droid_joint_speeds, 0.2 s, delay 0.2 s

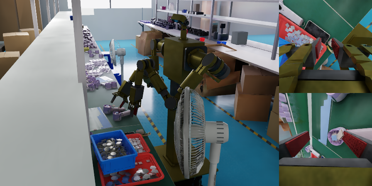R joints -88 104 -153 114 -35 -100 -51, 479 -139 111, 61 10 -78, -78 -12 -62, 81. L joints -127 -96 142 -107 -30 122 -8, 437 162 160, 11 -12 -99, -87 -50 -3, 27. Camera 949 1676 891, -32 -88 -34, -94 34 0

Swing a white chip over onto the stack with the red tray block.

[0.31, 0.23, 0.29, -0.30, 0.37, -0.18, -0.12, 0.00, 0.00, 0.00, 0.00, 0.00, 0.00, 0.00, 0.00, 0.67]
